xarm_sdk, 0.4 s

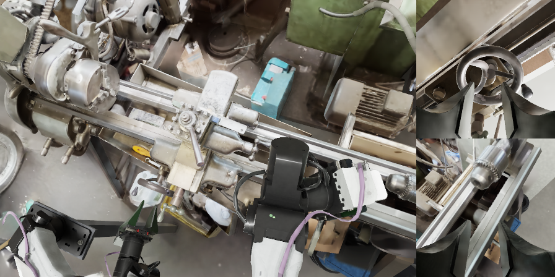R 332 -363 149, 46 -81 -35, -86 -50 4, 36. L 137 100 -90, 92 24 -31, -1 80 60, 36. Camera 206 -220 748, 21 26 -94, 37 -92 -17
right.set_servo_cartesian([332.3, -363.2, 148.7, 174.1, -69.1, -54.3])
right.set_gripper_position(352)
left.set_servo_cartesian([137.3, 99.8, -90.4, 117.2, 47.4, 125.5])
left.set_gripper_position(352)

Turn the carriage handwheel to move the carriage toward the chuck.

finish()
